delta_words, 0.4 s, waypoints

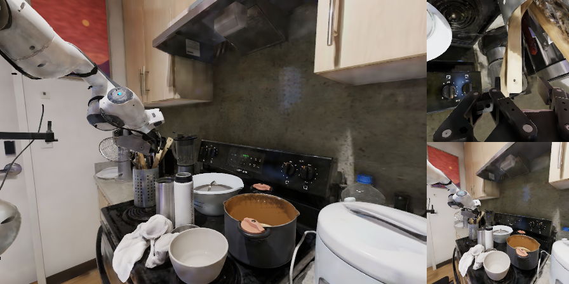R -262 123 871, 6 57 82, -94 -24 24, 55. Camera 409, 0 12 99, 100 0 0

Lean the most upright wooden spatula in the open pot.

R right 6 down 10 away 34 tipaway 1 tipright 1 open 1
